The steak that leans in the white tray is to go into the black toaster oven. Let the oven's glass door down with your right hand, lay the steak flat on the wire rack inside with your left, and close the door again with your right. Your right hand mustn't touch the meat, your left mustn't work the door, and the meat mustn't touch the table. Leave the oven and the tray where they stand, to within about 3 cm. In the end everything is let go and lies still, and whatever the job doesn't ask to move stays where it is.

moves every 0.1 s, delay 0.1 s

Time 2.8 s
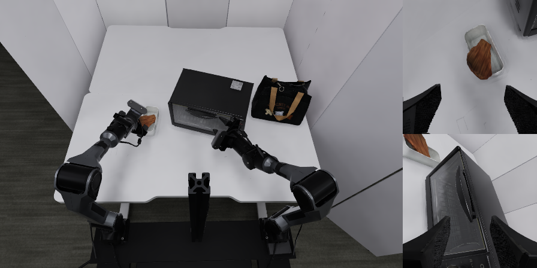C558 R518705390451530582537422551051 L432720400495580560584536459080

R485503508507496498500 L510513513499504501500
R488501507506497499500 L510510511500504501500
R489500506505498500500 L509508509500503501500
R489499505505498499500 L508507508500503500500
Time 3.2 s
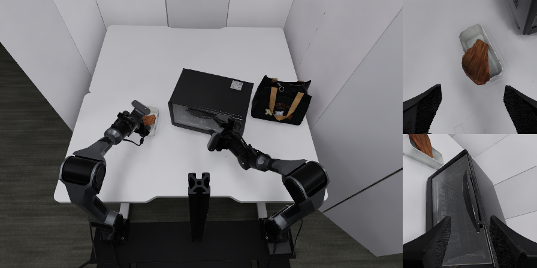C558 R514708392448527581532418548050 L433724403496581558582536456079

R490499504505498499500 L508507508
R491499504505498500500 L508507508501503500500
R491500504505498500500 L508507508
R493498504504499500500 L507505507
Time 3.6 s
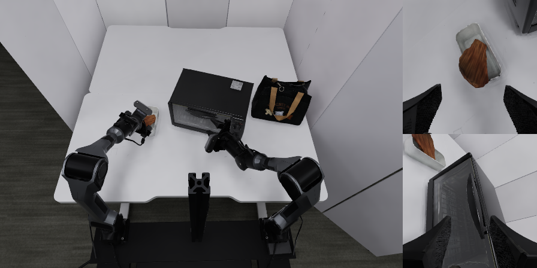C558 R512710392447526581529416546050 L434727405496582557581537454079

R495496503503499500500 L506502505
R497494503 L505500505
R498494503 L505500504
R498495503 L505500504
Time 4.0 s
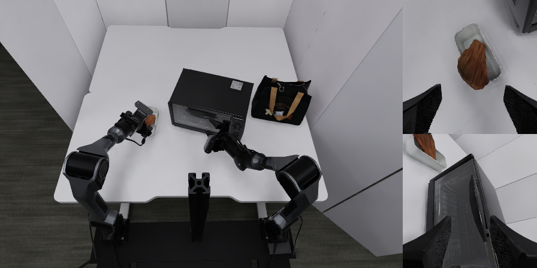C558 R511711392446525580528416546050 L435728405496582558580537453079

R498495503 L505500504
R498495503 L504500503
R499497502 L503500502
hold
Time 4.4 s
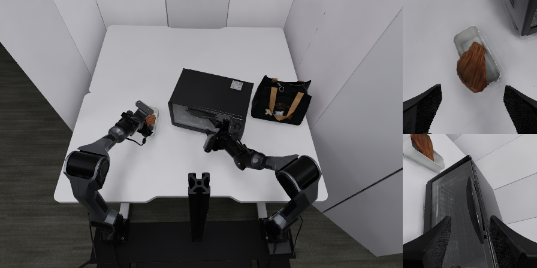C558 R510710393446524581529415544050 L436728406497581558580537453079

hold
hold
hold
R499501502501500499500 L499504503
R498501505502500498500 L498508507
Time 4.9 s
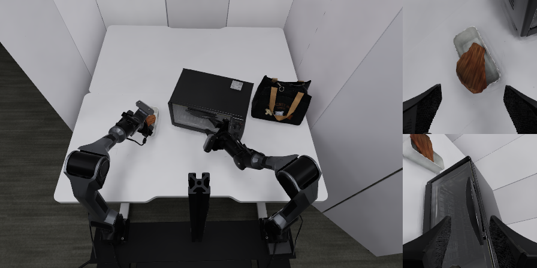C558 R510710393446524581529415544050 L436728406497581558580537453079

R495503511505499494500 L497517514502501499500
R494504517506498491500 L494524520503500499500
R492506521508498489495 L493526522503500498500
R492507523508498488495 L492526521503500498500
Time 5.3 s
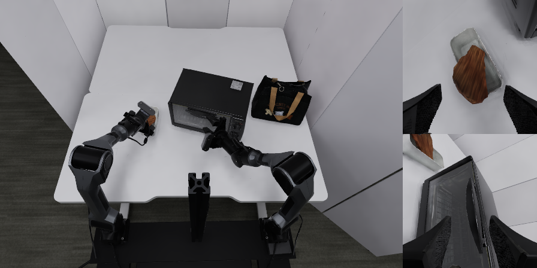C558 R508711397446523581522411540049 L436734411499580560580537452079

R492507522507498490500 L494522517
R493506521506499492500 L495518515
R493505518503500495500 L496515513
R494504515502500497500 L495514512
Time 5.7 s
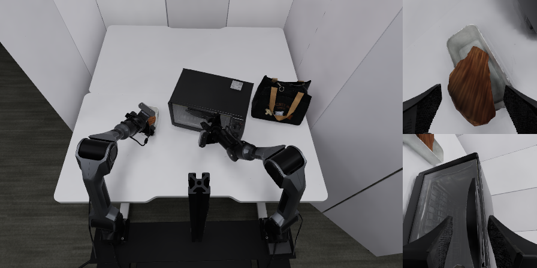C558 R504713404446522581512407534046 L435742416500579561580537452079

R496503511 L495511508
R498504508 L495508506
R500503504 L495505503
R502503502 L495504500
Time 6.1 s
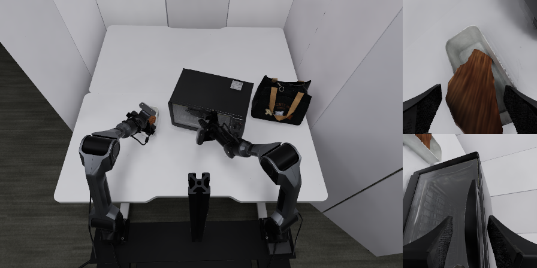C558 R502714408446521581511406532046 L435745419501578562580537453079

R502502501499501499494 L495504499499499500494
R502502501498501499494 L495503498499499500494
R502502501498501499488 L495502498499499500488
R502503500498500500488 L495502499499499501488
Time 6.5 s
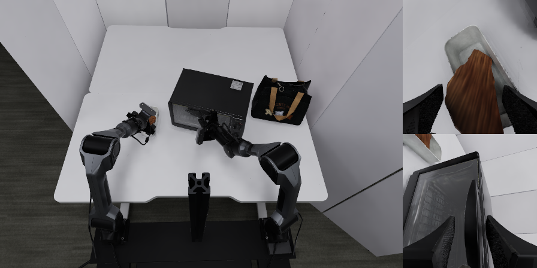C558 R502714408446522581510406532038 L435746420501578562580537452073

R502502500499500500488 L495502499499499500488
R502501500499501500488 L497501498499499500488
R502503500499501500488 L497501498499499500488
R502505499498500499488 L498502499500499500494
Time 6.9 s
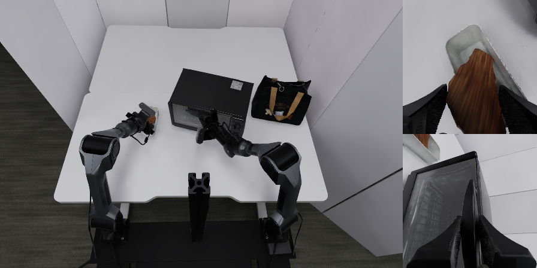C558 R502713408446521581511406531022 L435746420501578562580537452064

R501505499498500499494 L498501499500499500494
R501505499498500499494 L498501498500499500494
R500506495498500500494 L498500498500500501504
R499506492498499500504 L498498498
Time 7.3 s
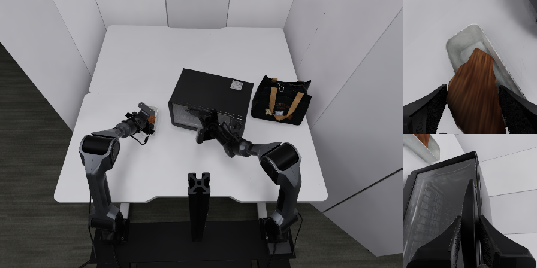C558 R502713408446521581511406531022 L435746420501578562581536453064

R496509483499497500500 L498494496501500500500
R494511475499496501500 L497490494
R491514466498495502500 L496483492503499498500
R489517461497494503500 L496475493505499497500
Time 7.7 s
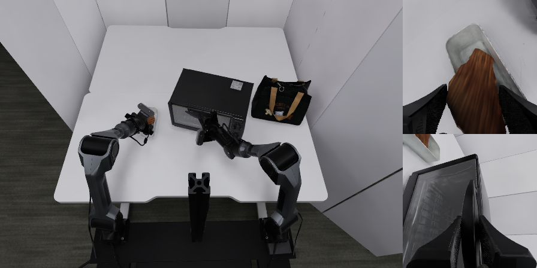C558 R502713406445519581510405529022 L433745418500579562581536453064

R487522458495493504500 L497468491508499494500
R486526457494492505500 L499464489510499491500
R486529458493492505500 L503464484511500487500
R487532460493492505504 L506466481512501485500
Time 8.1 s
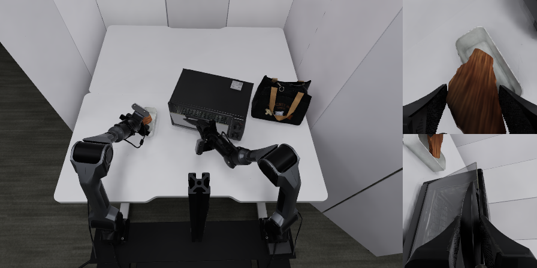C558 R500716397440515579510404526024 L431738413503575566584534458064

R488531465491493504500 L510470479512502482500
R489530469490494504500 L513473478512502480500
R497520471486496504524 L516476478512502478500
R504511471482497504524 L517478478512502477500
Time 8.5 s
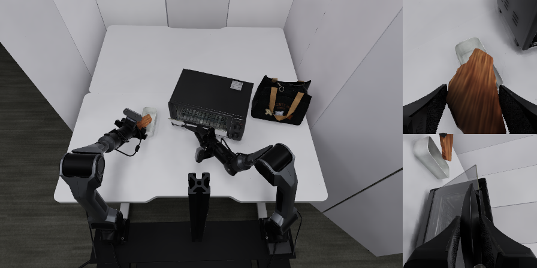C558 R498719390437513576511404526030 L432732405516567573589522460064

R518500475482501501526 L516480482511501480500
R528486482485504501513 L514481486510501483500
R526482489490505501506 L511483491508501487500
R530484500492507500517 L509484495507501491500
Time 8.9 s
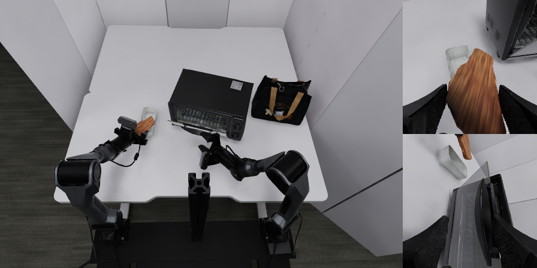C558 R504721381438529572512412546059 L436729398528557577592507461064

R535487508492510499517 L508485497506501493500
R534490511493510498508 L506487498505500494500
R531499514491510498500 L505488500504500495500
R530506518489511497500 L504489501504501497500
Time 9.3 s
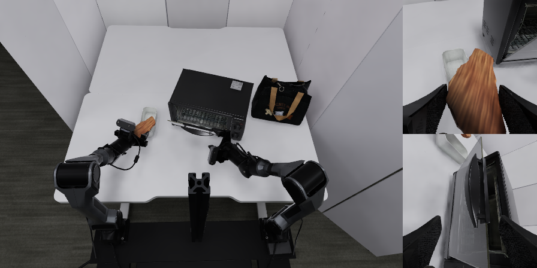C558 R515719383447540575514417554076 L437727396531553579592503462064

R517511506489508500496 L504489502504501497500
R504514491490503503500 L505489502504501498500
R494514478493500506490 L505490501503501498500
R489517470494497507492 L504492501
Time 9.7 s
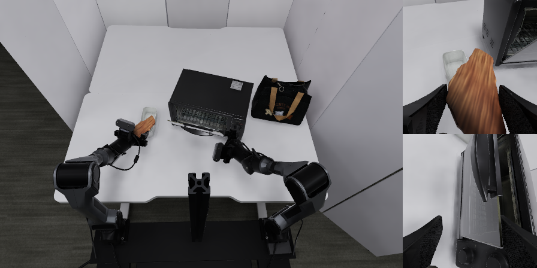C558 R522725384454551573518425564071 L437726396532551580592502462064

R489518470495496506500 L503495501
R489524470494496505491 L502498501
R489529471493496505494 L502499500
R489529474494497504500
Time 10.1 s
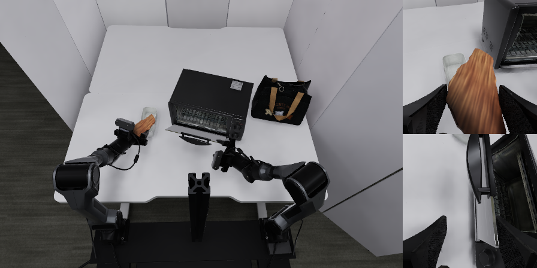C558 R519731375449552568522431569060 L437725396532549581593501462064

R491528479493498503490
R493526484494498502494
R494522488495499502495
R495518491496499502500
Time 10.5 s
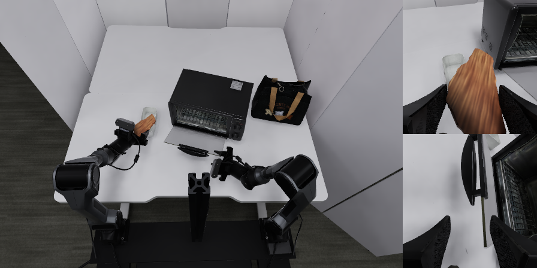C558 R517740368447556563522437575052 L438725396533549581592501462064

R496514492497499501500
R496509494
R496508495498499501495
R496507496498500501495
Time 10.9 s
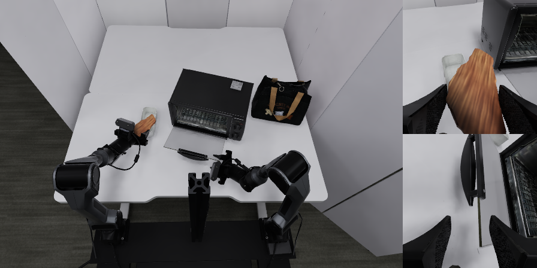C558 R517744367447559561523441577049 L438725396533549581592501462064

R496508496497500501500
R496508496
R496508497498500501500
R496504498
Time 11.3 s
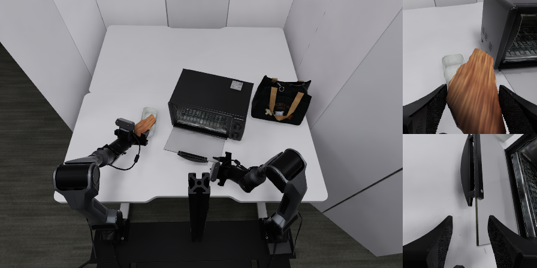C558 R517747365447561559523443579046 L438725396533549581592501462064

R496501499
R497499500
R497499500
R497499500
R497499500
R497498500
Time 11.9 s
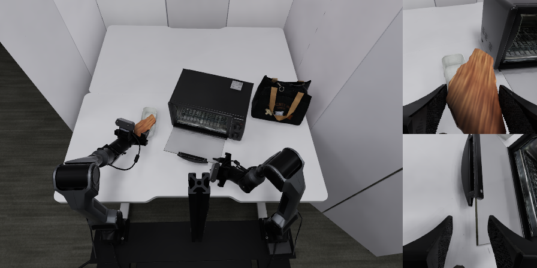C558 R517749365448562559524445580046 L438725396533549581592501462064

R497498500
R498498501
R499498501
R499498501
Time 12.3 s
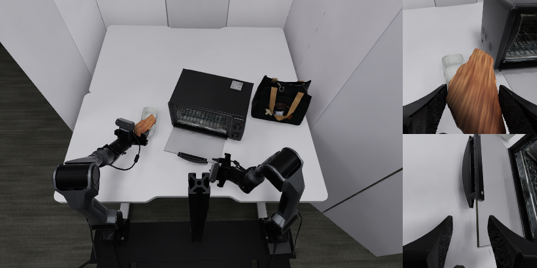C558 R516749365447561558524444580046 L438725396533549581592501462064

R500498501
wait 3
L507500499500503500500
L515501497500505500500
L528503494500509500500
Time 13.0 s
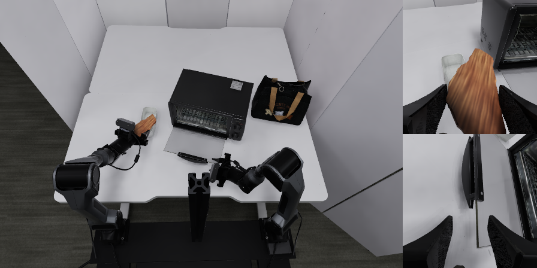C558 R516749365447561559524444580046 L439725396534549580592501461064

L538504491500512500500
L538504491500513499500
L539506491500512499500
L541508491500512498500
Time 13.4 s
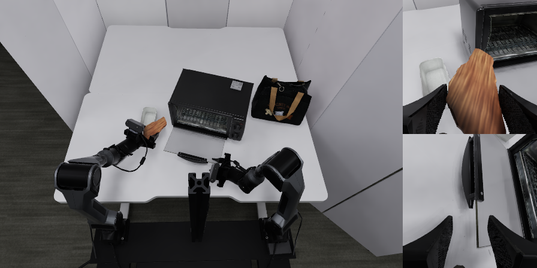C558 R516748365447561559524444580046 L450725393544549575586501449064

L543508491500513499500
L543507497500508497500
L543506502500503495500
L534505505500500495500
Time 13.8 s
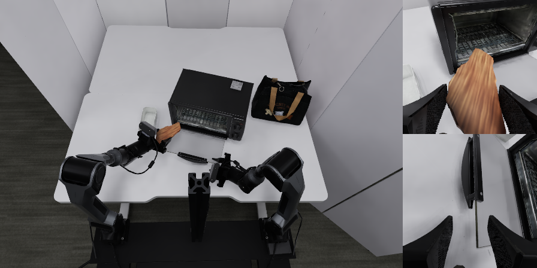C558 R516748365447561559524444579046 L465727390555548569578500438064

L532505511500494494500
L534507515500490493500
L526506514500491494500
L524507518500489495500
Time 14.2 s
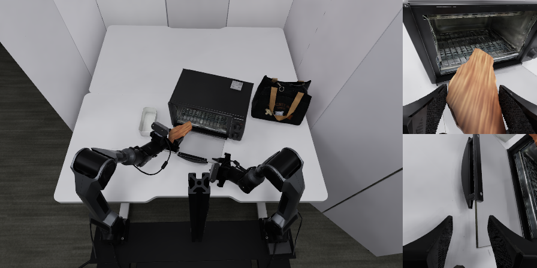C558 R516748365447561559524444579046 L477729393554545571581495442064

L526508522500488496500
L528508530502488497500
L525507535503488497500
L522506539504488497500
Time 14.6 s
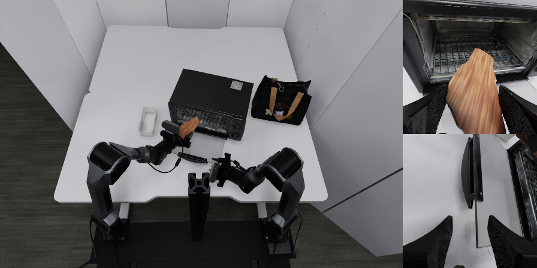C558 R516748365447561559524444579046 L487731400547542577587491451064

L520506539505488497500
L519506538505489497500
L518506537506490497500
L517506536506491497500
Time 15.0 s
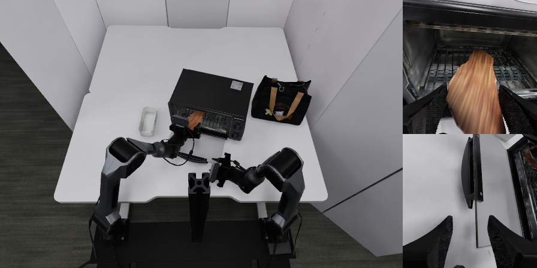C558 R516748365447561559524444579046 L494732413539536585592490462064

L515505536507492498500
L514505533507494498500
L512505531507495498500
L510506525506496498500
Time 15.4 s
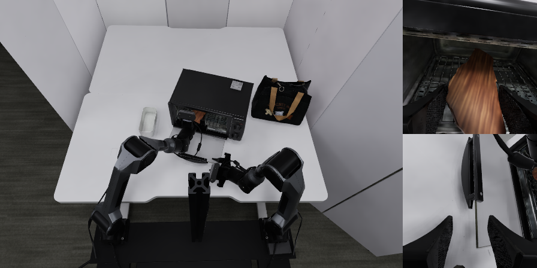C558 R516748365447561559524444579046 L500734424533529590594490468064

L507507520505497499500
L504507514504498499500
L502506510503499500500
L500504506
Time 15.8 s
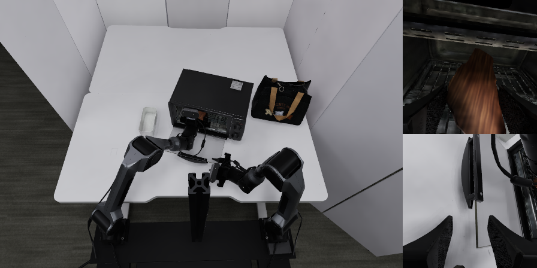C558 R516748365447561559524444579046 L503736430532524592595490470064

L498502504
L498501503501499500525
L498501503501499500525
L498501503501499500515
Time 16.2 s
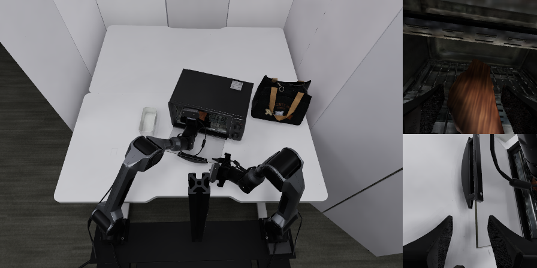C558 R516748365447561559524444579046 L503736431531523592595490470079

L498503502
L498504501
L498503501
L497501497
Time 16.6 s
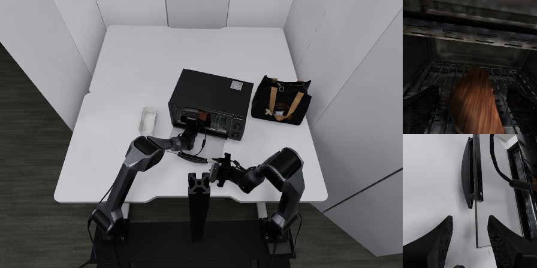C558 R516748365447561559524444579046 L503736431531522592595490471087

L496500493
L493499482
L491497472499501500500
L488491464500504501500
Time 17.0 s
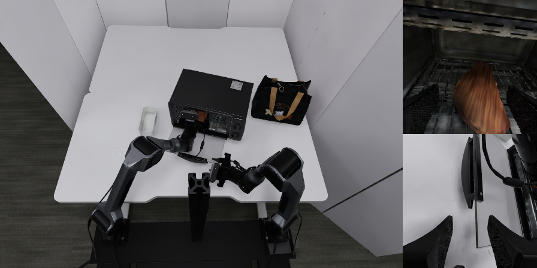C558 R516748365447561559524444579046 L501738428530523593595491472087

L486488461500507503500
L490488469501507503500
L488488470500509503500
L483489468500511504500
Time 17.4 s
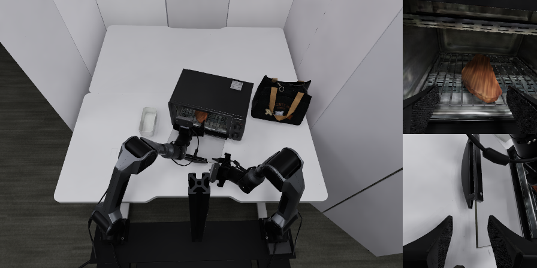C558 R516748365447561559524444579046 L496736417534525591594495466087

L479489467499511505500
L474488469498512504500
L471488471496513503500
L475490475496513502500
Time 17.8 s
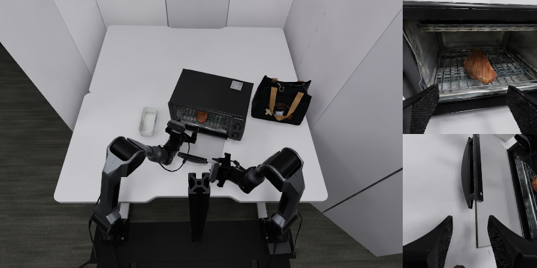C558 R516748365447561559524444579046 L488732407543528586589499455087

L472493476494512503500
L469495476493512504500
L471496478493510505500
R501499504501500499500 L468496482492507505500
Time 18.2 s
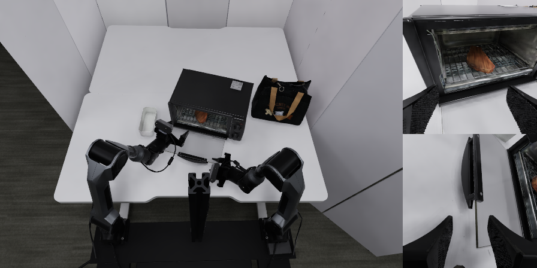C558 R516748365447561559524444579046 L478728401553533578583500444087

R502498508 L464496484492504505500
R502498509502500498500 L465497486492502505500
R503495515503501497508 L462497490493498504500
R504493519504501496508 L460496494493495504500
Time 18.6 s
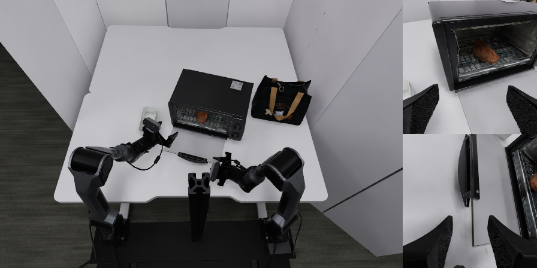C558 R517748366448561560524443579048 L467725398555540574580500440087

R506491522504502496505 L458495496493493503500
R506484519504501497500 L456495498493491504500
R505478516504501497500 L456494498494490504500
R504478513503501498500 L461495498495490504500
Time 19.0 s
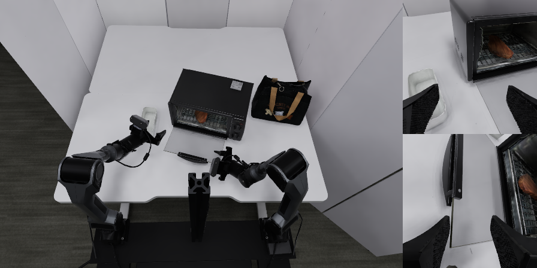C558 R518744372450560563522439576054 L453722398548546575585499447087

R504470515505501498507 L469495498496492503500
R505460519507501499507 L476496499497493502500
R505459520508501499500 L482497499498495502500
R506457524509502499508 L489498500498496502500
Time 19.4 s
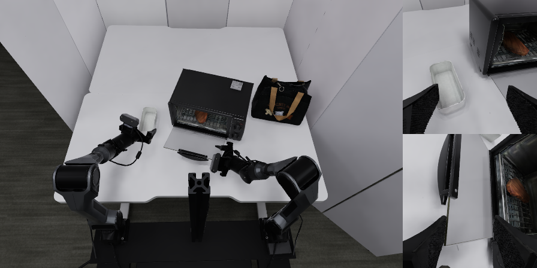C558 R519737374452560564519436575061 L443721398540549577589500454087

R507455528511502499507 L493498499
R509452531512502499500 L496499499
R507463526509503500500 L497499499
R508464529510503499508 L497499499
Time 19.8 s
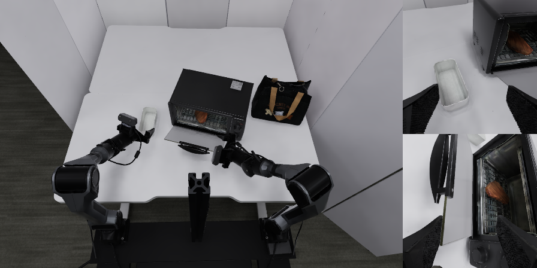C558 R521726380453556569519430569069 L442721398539550577589500455087

R508464531510502497508 L497499499
R510461535511503497500 L498499500
R512462540512504496500
R513464543512504496500
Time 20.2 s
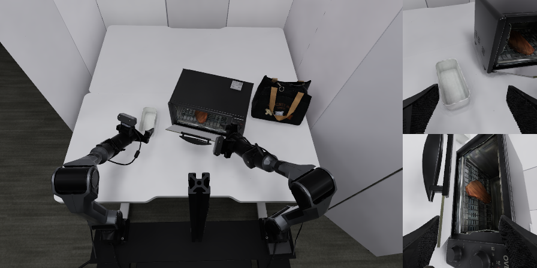C558 R523717388456551574517424563076 L441720398537551577590500456087

R512470538510504497500
R511478536508504497500
R510484536507504497500
R510488535507504497500
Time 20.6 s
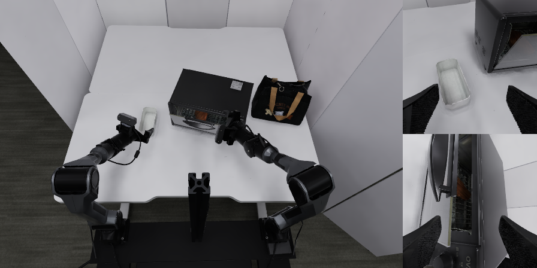C558 R526709400461545580515417554076 L441720398537551578590501457087

R510491534505504498500
R508493527504503498500
R506495522503502499500
R504496513
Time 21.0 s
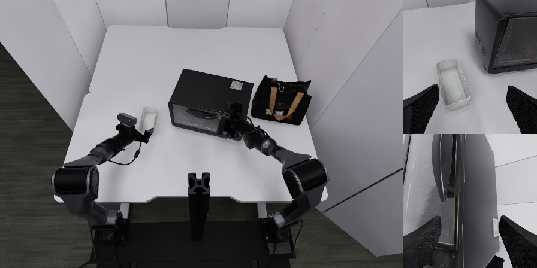C558 R529707408465543583514415550076 L441720398537551578590501457087

R503496512
R506492505
R509487498502502500500
R512481490
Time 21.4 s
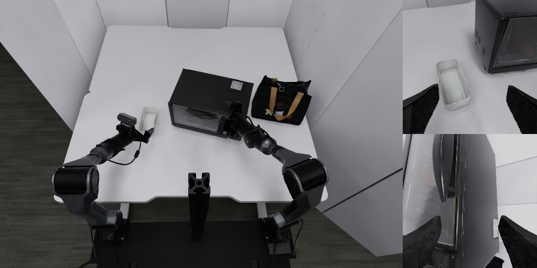C558 R529707408465543583513414550076 L441720398537551578590501457087

R514479484
R512483482
R509490483
R508494486
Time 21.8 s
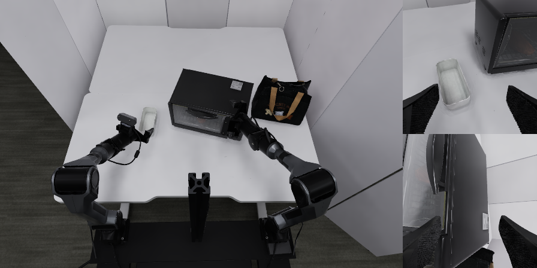C558 R532700404465540585514413547076 L441720398537551578590501457087

R506497491
R505497492
R505498493
R505497493
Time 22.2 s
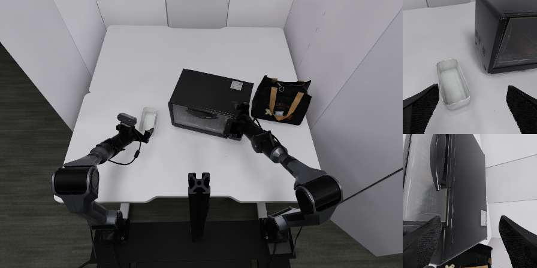C558 R534697400466540585513413547076 L441720398537551578590501457087

R505498493
R505498493
R504498494
R503500496
